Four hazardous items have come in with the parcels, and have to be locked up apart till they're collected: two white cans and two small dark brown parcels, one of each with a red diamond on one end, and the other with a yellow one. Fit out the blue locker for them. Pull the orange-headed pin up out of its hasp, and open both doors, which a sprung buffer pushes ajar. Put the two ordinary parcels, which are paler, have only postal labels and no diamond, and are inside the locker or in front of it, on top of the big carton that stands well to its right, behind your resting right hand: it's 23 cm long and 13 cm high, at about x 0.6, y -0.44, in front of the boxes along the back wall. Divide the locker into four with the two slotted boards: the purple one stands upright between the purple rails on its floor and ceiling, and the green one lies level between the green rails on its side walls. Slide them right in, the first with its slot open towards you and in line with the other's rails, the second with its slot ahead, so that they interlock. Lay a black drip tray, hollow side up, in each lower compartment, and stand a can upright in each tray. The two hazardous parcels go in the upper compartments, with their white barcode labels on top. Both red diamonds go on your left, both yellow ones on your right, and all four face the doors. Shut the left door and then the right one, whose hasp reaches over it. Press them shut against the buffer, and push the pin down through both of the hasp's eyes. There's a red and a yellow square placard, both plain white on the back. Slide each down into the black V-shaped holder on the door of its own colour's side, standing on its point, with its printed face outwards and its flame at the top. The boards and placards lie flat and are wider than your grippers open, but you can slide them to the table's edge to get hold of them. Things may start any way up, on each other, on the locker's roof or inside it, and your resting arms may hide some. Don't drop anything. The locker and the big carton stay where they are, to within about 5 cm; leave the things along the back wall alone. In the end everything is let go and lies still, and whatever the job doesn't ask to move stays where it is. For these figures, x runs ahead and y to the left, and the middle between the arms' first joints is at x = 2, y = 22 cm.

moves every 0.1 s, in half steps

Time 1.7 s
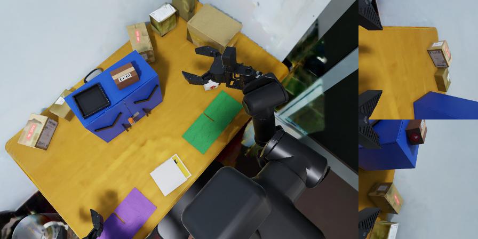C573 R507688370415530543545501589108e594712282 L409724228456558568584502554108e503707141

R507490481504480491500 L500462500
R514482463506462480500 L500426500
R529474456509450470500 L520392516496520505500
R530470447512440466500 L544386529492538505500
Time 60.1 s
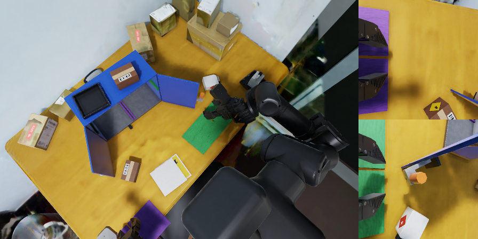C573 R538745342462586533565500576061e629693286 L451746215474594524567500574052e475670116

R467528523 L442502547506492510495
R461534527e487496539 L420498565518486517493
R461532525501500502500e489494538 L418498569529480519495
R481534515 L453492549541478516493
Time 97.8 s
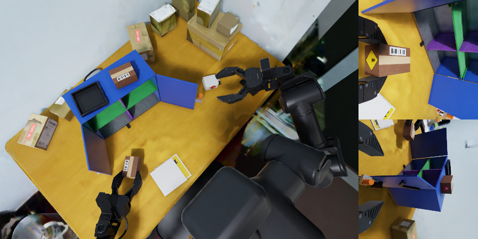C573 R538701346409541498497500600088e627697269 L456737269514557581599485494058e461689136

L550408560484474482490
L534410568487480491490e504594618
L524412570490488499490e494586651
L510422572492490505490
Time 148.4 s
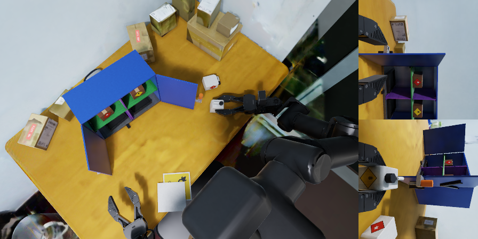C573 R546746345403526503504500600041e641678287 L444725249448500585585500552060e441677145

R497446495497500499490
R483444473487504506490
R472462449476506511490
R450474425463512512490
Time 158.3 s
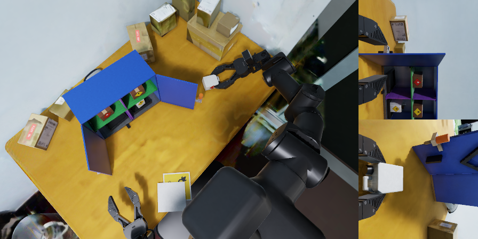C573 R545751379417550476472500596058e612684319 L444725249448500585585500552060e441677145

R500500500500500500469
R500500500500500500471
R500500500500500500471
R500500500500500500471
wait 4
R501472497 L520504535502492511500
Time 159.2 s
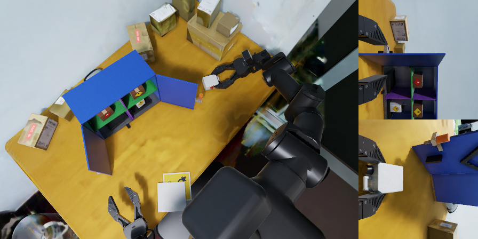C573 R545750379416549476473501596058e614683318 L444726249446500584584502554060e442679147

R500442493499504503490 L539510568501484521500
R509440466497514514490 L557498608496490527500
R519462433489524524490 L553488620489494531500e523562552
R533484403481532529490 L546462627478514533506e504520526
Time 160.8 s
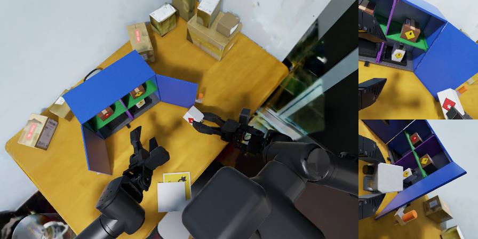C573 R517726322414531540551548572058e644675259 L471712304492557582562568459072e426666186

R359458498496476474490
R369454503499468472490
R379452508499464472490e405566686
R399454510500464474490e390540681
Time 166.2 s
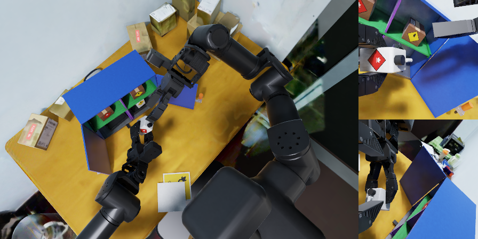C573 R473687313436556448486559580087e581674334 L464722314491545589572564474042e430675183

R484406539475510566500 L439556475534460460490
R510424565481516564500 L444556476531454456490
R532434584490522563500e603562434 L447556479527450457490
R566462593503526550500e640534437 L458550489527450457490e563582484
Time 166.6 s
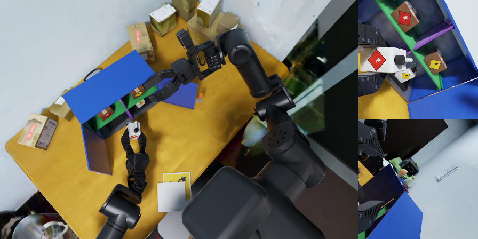C573 R476670327414515452467555577087e591691321 L452730311471528592590541515042e438688173

R594504587513526532500 L462546493525450458490e571584495
R608522569522524519500 L462548493523448457490
R616532556528524511500 L461544499521448458490
R618544541531520500500 L468536502517458468490
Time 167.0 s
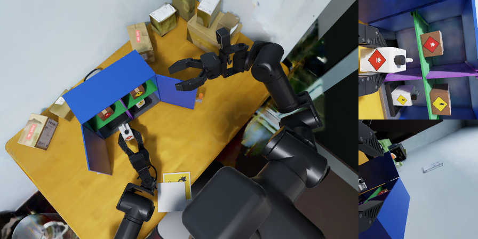C573 R497673340406509468474536589087e614694306 L444737311447524581585509552042e451702176

R620554532532520494500 L472530501513466475490
R621566522535518487500 L483518499506482487490
R621578515535516480500 L497508499501496494490
R615586510532516475500
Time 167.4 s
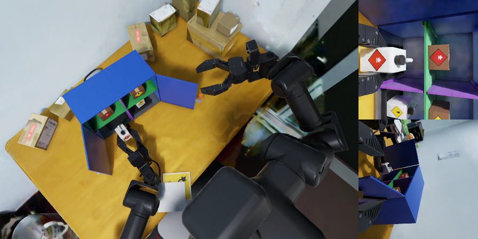C573 R521686345404525484487514598087e629692287 L441740311441526576579500562042e457706179

R611592510529516475500
R587580506521512477500
R567564505514510481500
R533532500508506490500e506498468
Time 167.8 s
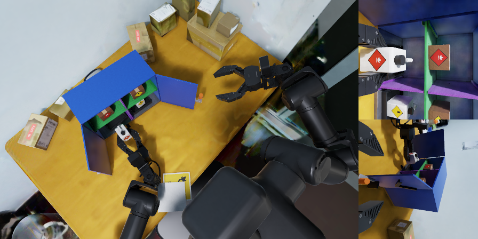C573 R537700347408540497496500600087e636689272 L441740311441526576579500561042e457706178

R512512500
hold
hold
hold
L493502512
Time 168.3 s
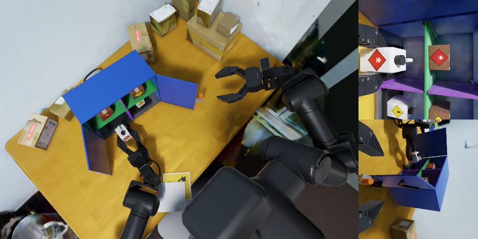C573 R537701347409540497497500600087e636689271 L441740311441526576579500561042e457706179

L485504524501500502490
L465500546
L452496559
L441492568
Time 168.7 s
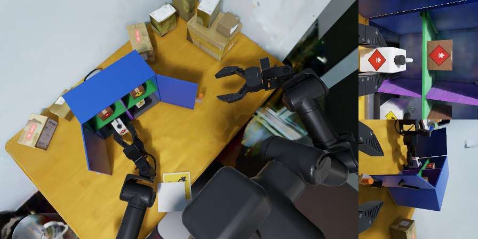C573 R537701347409540497497500600087e636689271 L435741320441526577579500561042e457707186

L439494572
L441496568e515500561
L444496562e517500560
L465510534
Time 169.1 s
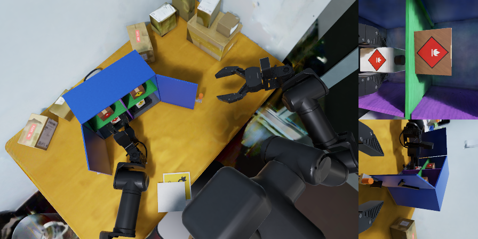C573 R537701347409540497497500600087e636689271 L425741333441525577579500561042e459706197

L483520511
L498528501
L503530501
L504518502
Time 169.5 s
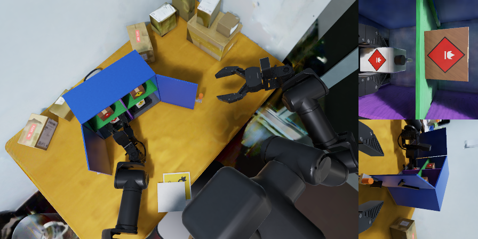C573 R537701347409540497497500600087e636689271 L424745333440525576579500562042e461707200

L503508501
L504500502500500500519
L504500502500500500519
L504500502500500500517
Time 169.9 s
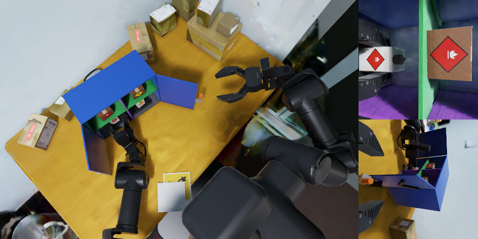C573 R537701347409540497497500600087e636689271 L424746333440525576579500562055e462707200

L501500502500500500508
hold
hold
hold
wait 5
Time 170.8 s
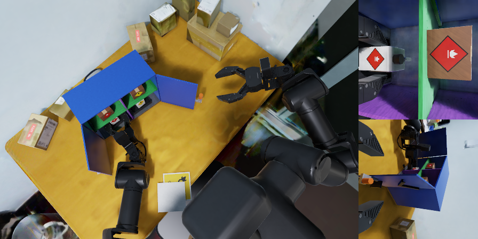C573 R537701347409540497497500600087e635689272 L424746333440525576579500562059e462707199

R484512508499494498477 L522498474
R469526515497488499477 L542496447
R459534521500484500460 L559500429
R456536523500484500469 L564498426
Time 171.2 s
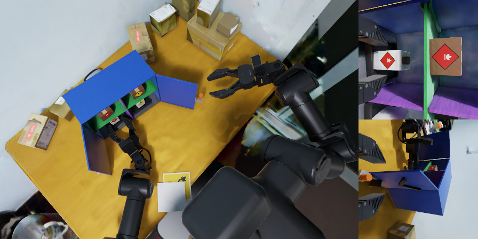C573 R531706350409541490489500599055e633690280 L431744323440525576578500562059e460708188

R452534521500482500460 L560476419506516494494
R451534517500480500469 L556460410510528489494e477480375
R449532506500478500461 L545446396515534486486e472460356
R447532498498478501473 L548442389520538483488
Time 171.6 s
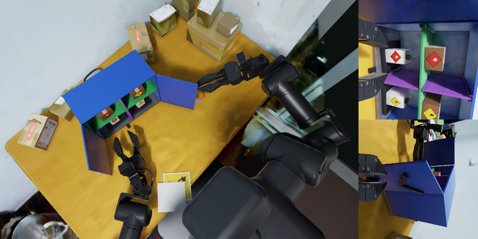C573 R522713352412541477475500597007e629690292 L442735305459521589589489544050e456703165

R466518498498488501485 L534452379523540483483
R488506500 L532462375523540483488
L513478371522536486484
L495482370523536488488
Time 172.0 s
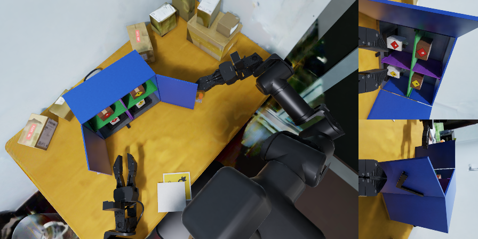C573 R519715352412540473471501596000e626691296 L448726280490506599595472512033e451688145

L461496375519532497483
L439498385518530503488e504472469
L417500415512526511484e501490490
L401500437508524521488
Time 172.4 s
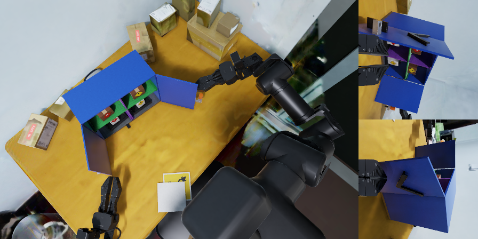C573 R519715352412540474471501596000e626691296 L437724260514494599596475485016e450683140

L399496491500530531489
L403496533493534538493
L421486558492530536491
L436488560489524531494
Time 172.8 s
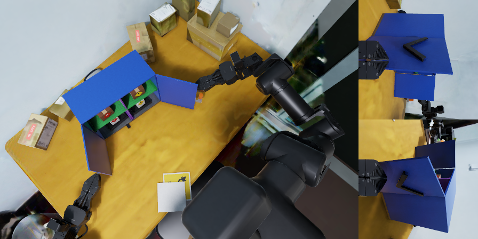C573 R519715352412540474471501596000e626691296 L423725265538505592593496462001e444686152

L469492537494514516500
L483490514
hold
hold
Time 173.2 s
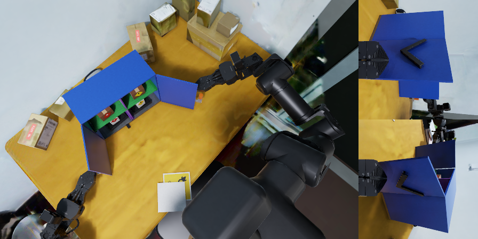C573 R519715352412540474471501596000e626691296 L419724268541508591591500459000e441686156

hold
L531500511
L563500521
L594502532
L601504540
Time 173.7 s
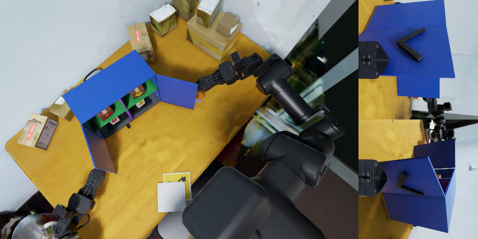C573 R519715352412540474471501596000e626691296 L431724274540509591592500460000e442686154

L598500556
L585500567500500500500
L570496584500492500500e518536521
L559494593502486499500e524542527
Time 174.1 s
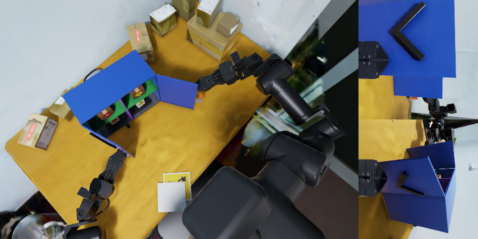C573 R519715352412540474471501596000e626691296 L447725289536510593593500464000e445690157

L539492598503478498500
L525496603502474499500
L509494596500474500500
L499492591502476499500
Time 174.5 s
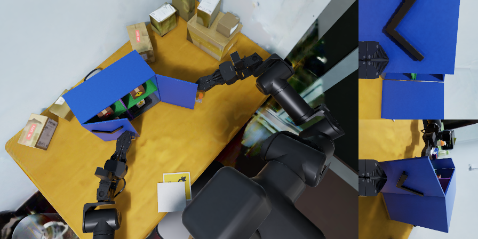C573 R519715352412540474471501596000e626691296 L450724310518509598598500482000e449698166

L489494571503480501500e524532549
L486498556500484500500e521526541
L484500527500490500500
L493498507
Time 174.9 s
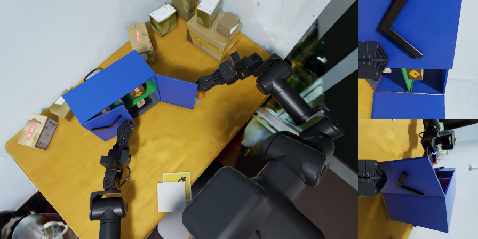C573 R519715352412540474471501596000e626691296 L448724319509509599600500491000e452702173

L494498499
L496498500
hold
hold
L497496499
L497496499
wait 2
R489500464 L517498468501498502500
R481502429 L536500434502498506500
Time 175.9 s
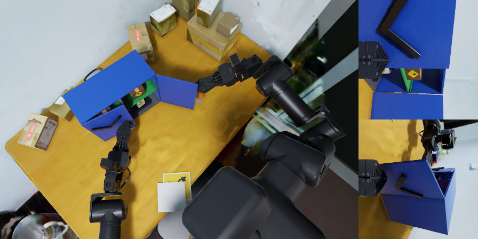C573 R518715348412540474472500596000e627691294 L449723315507508599600502493000e452701169

R467502403 L553510405504498517514
R455502396 L557508395507496526507
R436500399499496503500 L561512383510492531507
R424500406 L561510376512490533500e534474405
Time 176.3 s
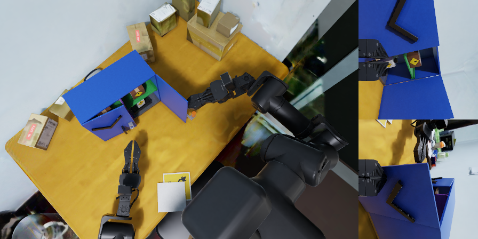C573 R507715330412540475472500596000e628694286 L459723294501501600597524499006e454696151

R408500423 L562514370512490530500e538472411
R399496434500500500500 L551510368516486528500
R388494455500514500500 L550514371516488528505
R385492469501526502500 L553516371514488526505
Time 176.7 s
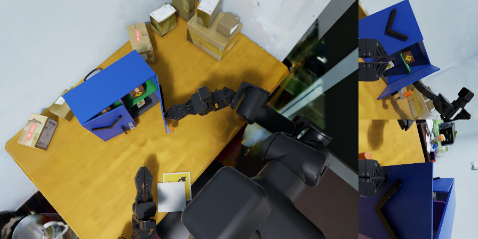C573 R487716321411541483481500598000e619700287 L470723268493487599588545513008e461690136

R389490483499530503500e411558483 L555520375514490526507
R395488496498530504500e400556481 L565524378512492526505
R413486505499526506500 L569532385508494528506e540482458
R432486505500518504500 L577536390506494532505e544484460
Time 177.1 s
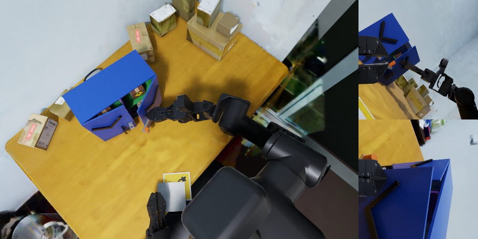C573 R469716322409540502502500600000e604709284 L483727244492475596575562522015e466685128

R484494489501510497514 L576546397500492540506
R525496472501504494506 L584550404494492546505
R529500475505506485507 L580554418485492555506
R516506485506510475500 L577560432477490560505
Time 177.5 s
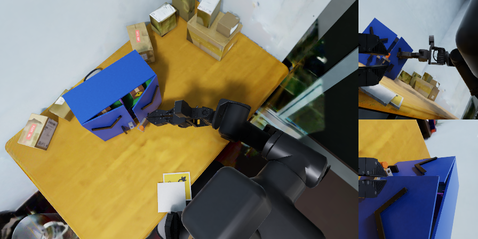C573 R473717319413549509509498600005e601710283 L499738226497478598545587521021e474680121

R500492486506508480505 L560556450470490562505
R494486487508506486500 L547552465468490561500
R495492484509506487507 L529536479475492549500
R494494483509506487506 L521528484478492536500
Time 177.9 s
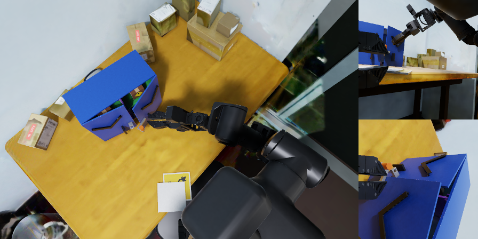C573 R473717317421559517515491598011e591712287 L507747220496497600505600503024e481675116

R495498477511506488509 L511516491487496517500
R494498475512506490506e483496522 L507502496e517496494
R495506470510508494510 Le512498497
R500508481510516496507
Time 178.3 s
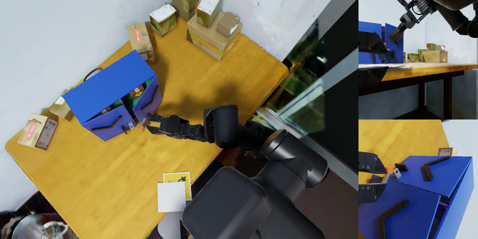C573 R473718313426561528522482596021e587712289 L508748219495500600500600500024e484674114

R496510472503518505510
R492510472500518512507
R492518469493526523511e566498458
R492522469488534534508e579494449
